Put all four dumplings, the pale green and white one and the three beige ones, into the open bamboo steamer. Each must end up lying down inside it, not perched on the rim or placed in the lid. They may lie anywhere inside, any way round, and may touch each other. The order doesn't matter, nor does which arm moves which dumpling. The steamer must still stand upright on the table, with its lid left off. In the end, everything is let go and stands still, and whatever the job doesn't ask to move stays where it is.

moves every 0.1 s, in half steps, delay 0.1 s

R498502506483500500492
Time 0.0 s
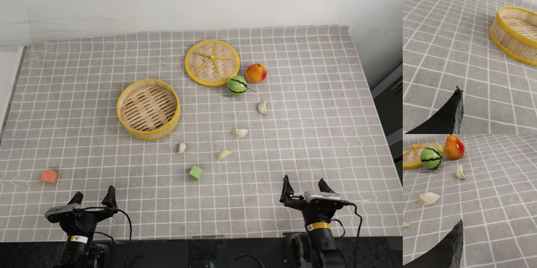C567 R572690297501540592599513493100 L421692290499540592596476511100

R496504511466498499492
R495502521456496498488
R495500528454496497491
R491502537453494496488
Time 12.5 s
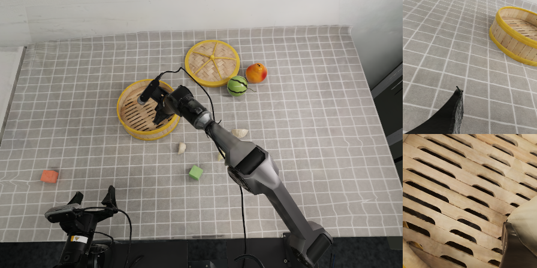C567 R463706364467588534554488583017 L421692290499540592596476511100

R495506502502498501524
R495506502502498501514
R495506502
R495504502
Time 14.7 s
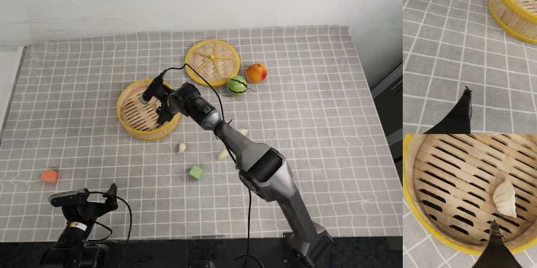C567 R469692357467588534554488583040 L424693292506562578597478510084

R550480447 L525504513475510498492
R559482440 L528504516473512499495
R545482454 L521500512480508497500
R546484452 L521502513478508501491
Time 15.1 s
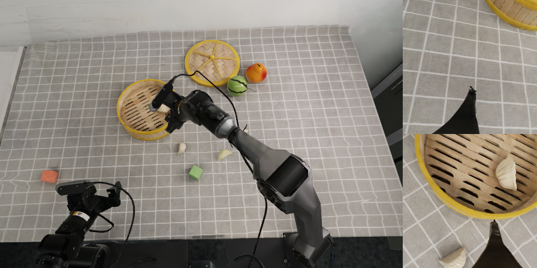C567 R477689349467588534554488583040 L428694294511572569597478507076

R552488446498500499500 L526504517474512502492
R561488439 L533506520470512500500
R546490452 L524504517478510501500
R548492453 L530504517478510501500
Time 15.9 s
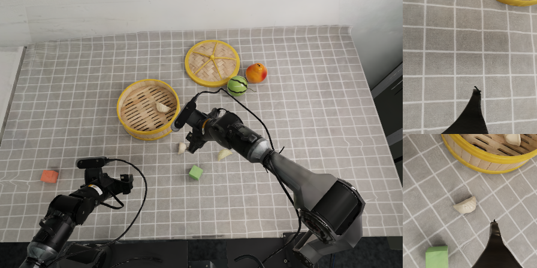C567 R494685332467588534553488584040 L437696301516588545598482501069

R555496445 L542512525475512506500
R562496437 L555510531473512505500
R548498451 L542508525477508505500
R548498451 L545510528478508507500
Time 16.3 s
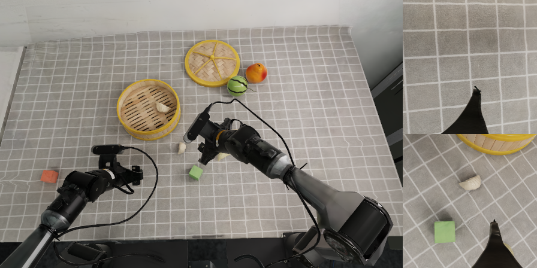C567 R502683323467588534553487584040 L445698306516593532599484496069

R555498445 L553512535478510509500
R564500435496500499500 L565514544475510511500
R549502449 L548510533480506508500
R550504447 L550510532482504509500
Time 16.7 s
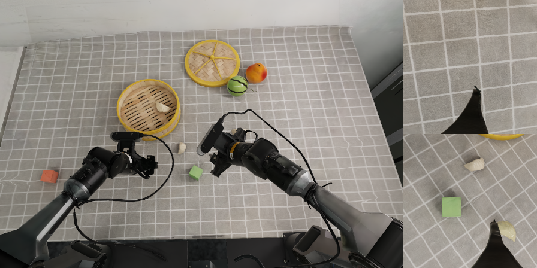C567 R509681315465587535553487584040 L454700313513597520599488492069

R559506440495500496500 L555512536482504511500
R568506430493500496500 L565514544482506511500
R555508443493500496500 L550510532487504508500
R558510442493502496500 L550512532489502509500
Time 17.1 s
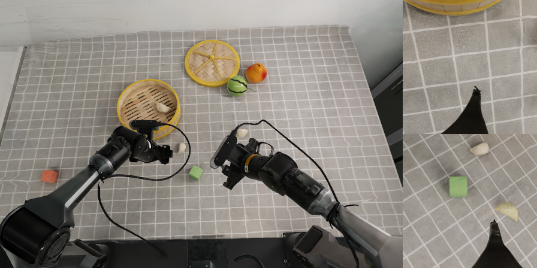C567 R517680307465587535552487584040 L464702320510599512599492490069

R563510439495502496500 L555512536490502509500
R566510436493502496500 L559512539490502509500
R557510445493502496500 L548510531492500510500
R550512452493502496500 L537508521493500508500
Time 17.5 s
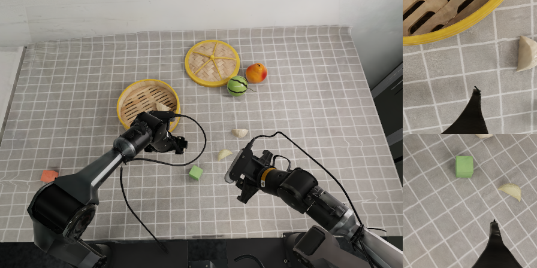C567 R525679298465587535552487584040 L473704327506600508599495489069

R544512458493502496500 L526506515496500507500
R538514462493502496500 L521504512
R534514467493502496500 L518504510
R529514472493502496500 L514504507
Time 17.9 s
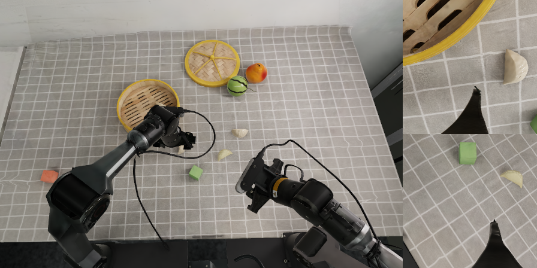C567 R530678293465587535552487584040 L477705330504600507599497489069

R526514473493502496500 L513502506
R526514475493502496500 L511502506
R525514477493502496500 L511502504
R523514476493502496500 L511502504
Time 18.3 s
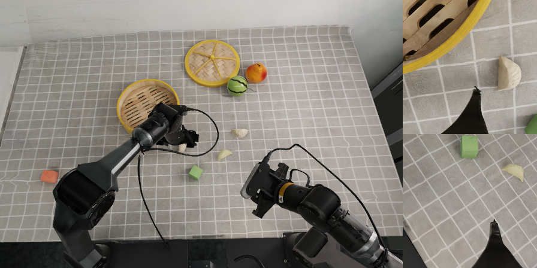C567 R533678291465587535552487584040 L479705332504600506599497489069

R520514479492502497500 L509502503
R517514482492502497500 L504500499
R513514487495502496500
R512514489495502496500
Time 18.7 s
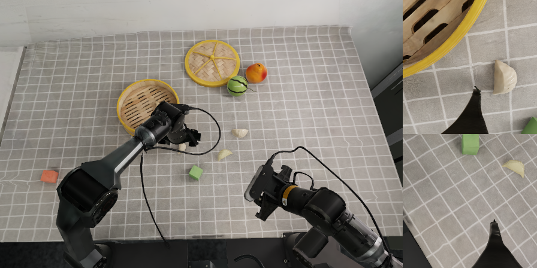C567 R534678290464587535552488584040 L480706332504600506599497489069

R512516489495502496500
R512516489493502496500
R509512492495502496500
R506506496
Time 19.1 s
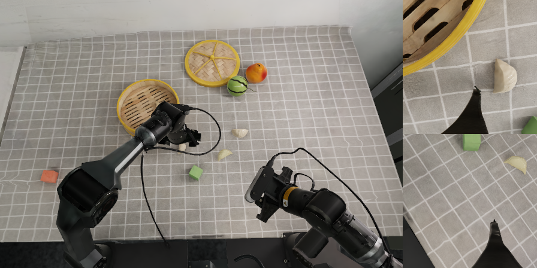C567 R535679289466588533552488585040 L480706332503600506599497489069

R503504499
hold
hold
hold
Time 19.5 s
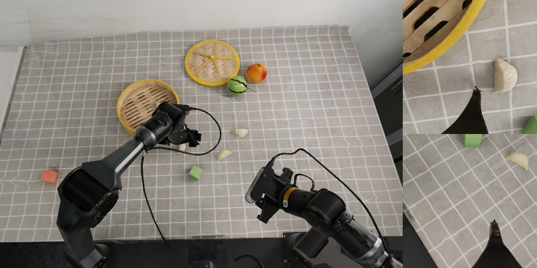C567 R535680288466588533553489584040 L480706332503600506599498489069

hold
L501506503499486497500
L502510505500472494500
L502532505498470495500
L501554504492476497500
L499560504489486501495
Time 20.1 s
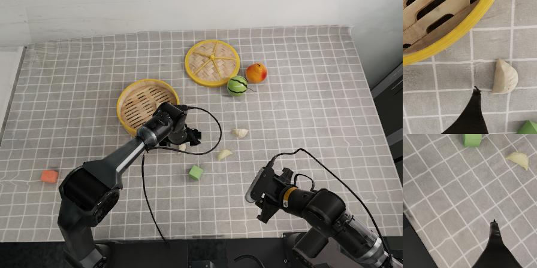C567 R535680288466588533553489584040 L481709332503600505600497502069

L497556501490492503495
L500540500494496500490
L501526503496496499490
L501518504499496497490
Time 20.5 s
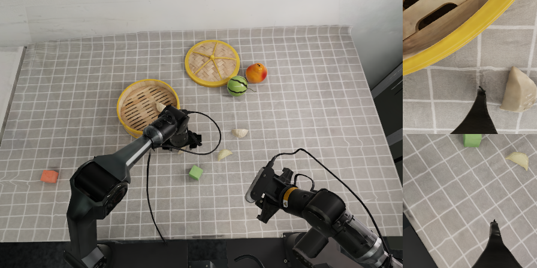C567 R535680288466588533553489584040 L480717332499600500600501504057

L501514503499496497490
L502508505499496497490
L501504503499498497490
L501502503499498496490
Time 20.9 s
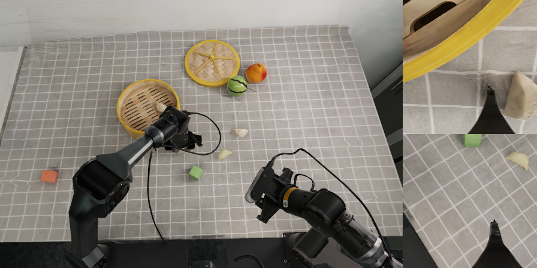C567 R535680288466588533553489584040 L480719332499600499600501504041

L501500503499498496490
L501500503499498496490
L501500503501498498490
L501500503501500498490
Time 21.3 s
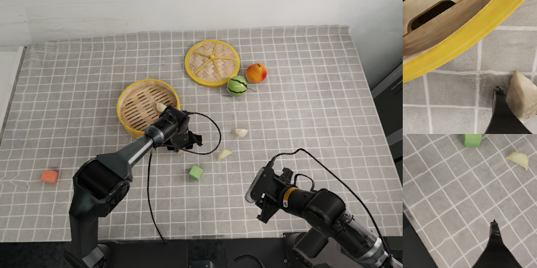C567 R535680288466588533553489584040 L480719332500600499600500505028

L501500503501500498490
L500500500500500500490
L500500500500500500490
L500500500500500500491
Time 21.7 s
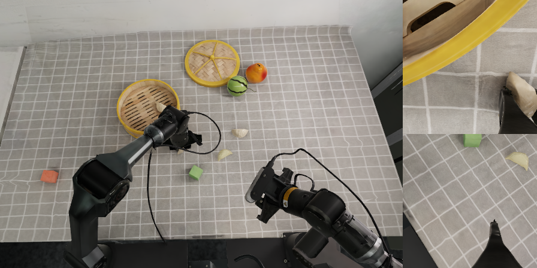C567 R535680288466588533553489584040 L480719332500600499600500506019

L500500500500500500495
L500500500500500500495
L497464503508500496495
L496426507516498491505
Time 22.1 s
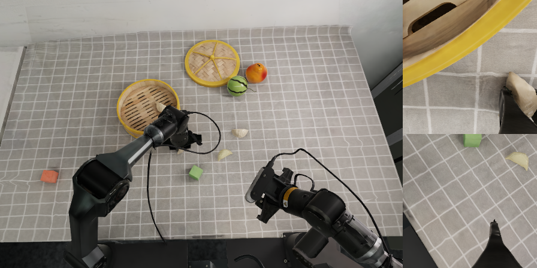C567 R535680288466588533553489584040 L480718332501600499600499506019

L484394522524494485500
L472378539527488484500
L474418531518490489500
L485458518510494495500
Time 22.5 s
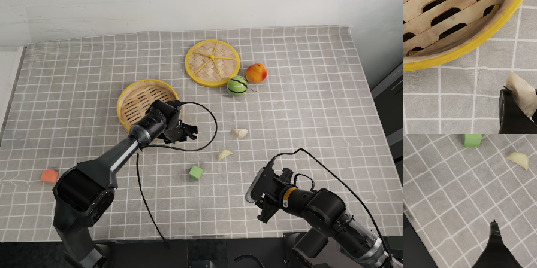C567 R535680288466588533553489584040 L476701337509599512599490511019

L495484502
L500490500
L500490500
L500490500
L501492498
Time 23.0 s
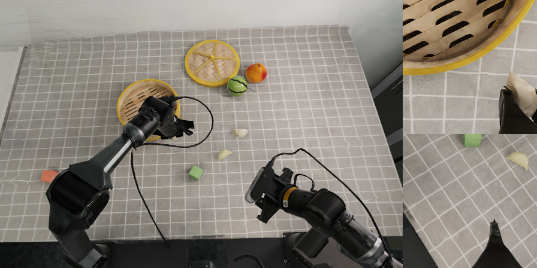C567 R535680288466588533553489584040 L476700337509599513599489511019

L501494498
hold
hold
hold
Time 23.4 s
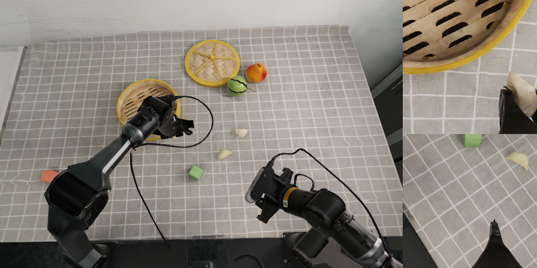C567 R535680288466588533553489584040 L476700337509599514599489510019

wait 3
L478478514504502499500
L458454530509506499500
L437458542510506501500
L425470553508504503500
L423486552504502506500
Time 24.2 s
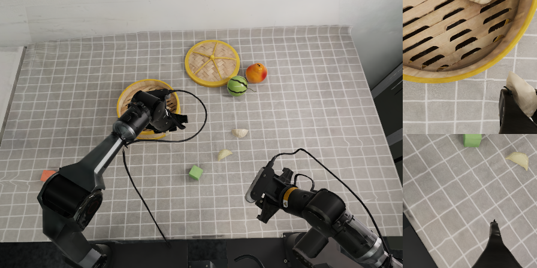C567 R535680288466588533553489584040 L467693344509598518599489508019

L449494538
L450512536498504506500
L445528538494506506500
L436538544491506508500
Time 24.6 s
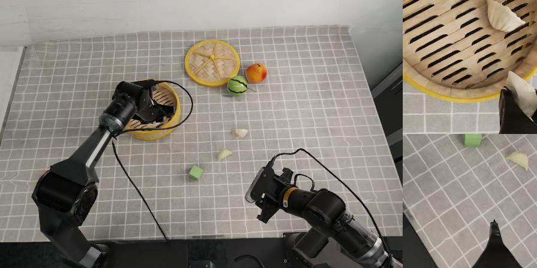C567 R535680288466588533553489584040 L460693349507598518599491506019

L451530532494504504500
L469540521490506505500
L483548513488508504500
L488554511486510504500
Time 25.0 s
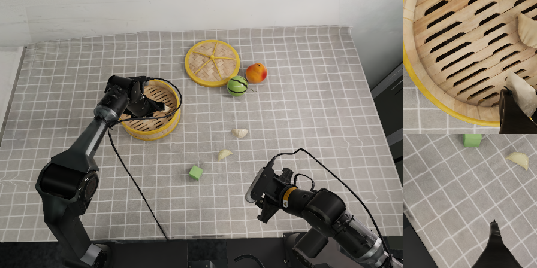C567 R535680288466588533553489584040 L453698353504599514600495504018

L487550508488508504500
L489538507491506501500
L492530506494504500500
L496528505494502500500
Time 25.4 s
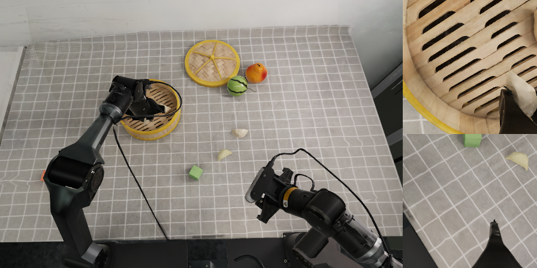C567 R535680288466588533553489584040 L451705354503600509600497500018

L499528504494500500500
L499526502494500500500
L497526501494500500500
L497526503494500500500
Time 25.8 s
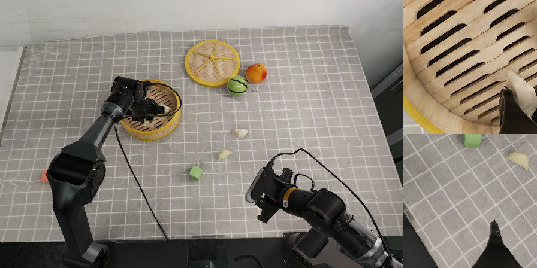C567 R535680288466588533553489584040 L451708354502600507600498500018

L499522504
L497518501496500499522
L497512501496500499522
L497510501498500499513
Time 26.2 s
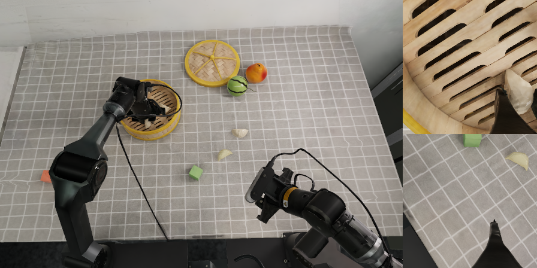C567 R535680288466588533553489584040 L451709354502600506600498500038

L499510502
L497510501
L497510501
L500506500
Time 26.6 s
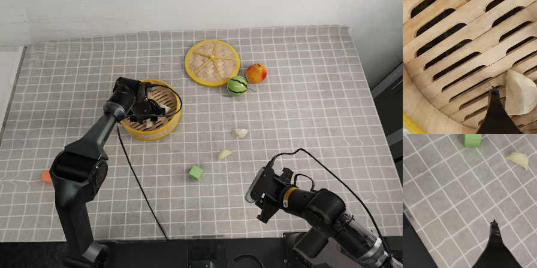C567 R535680288466588533553489584040 L451710354502600505600498500039

hold
hold
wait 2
L504464499508504496500
L507426498516506495500
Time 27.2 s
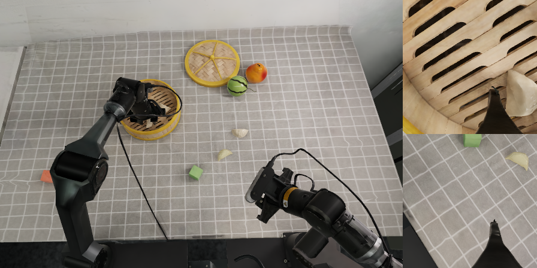C567 R535680288466588533553489584040 L451709354503600506600498499039

L531418490518516496500
L551426480516526497500
L560450472511528498500
L569468465506532500500
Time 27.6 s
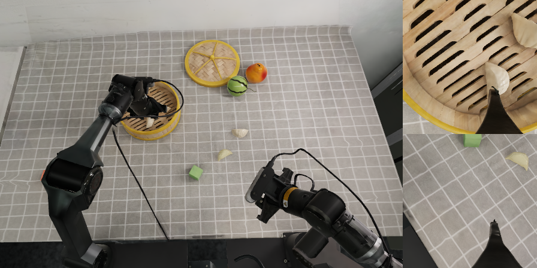C567 R535680288466588533553489584040 L457698353506599514599496489039

L574476462504534499500
L569480466504532499500
L572484463504532499507
L574486462504534501507
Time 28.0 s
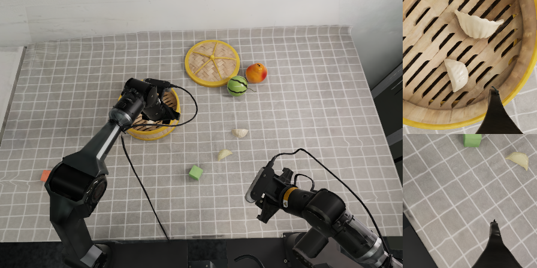C567 R535680288466588533553489584040 L468696348509599514596496471043

L569488465504532501500
L573488466504532499508
L575488466506534500508
L572488470506530500500
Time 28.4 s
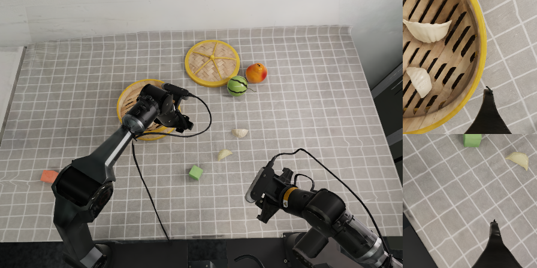C567 R535680288466588533553489584040 L480695342511598514589497454052

L576492469506532500508
L579498468506534500508
L572502470504532499500
L576504469504532499508
